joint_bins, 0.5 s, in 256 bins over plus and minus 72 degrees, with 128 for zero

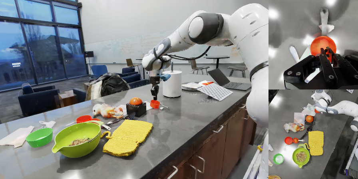R joints -28 39 9 -82 -6 120 -43, 672 -256 75, -1 1 -100, -41 91 1, 14. Camera 27 482 412, 74 -62 -26, -65 -75 -7

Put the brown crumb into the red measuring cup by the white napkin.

128 132 128 127 128 133 129 40
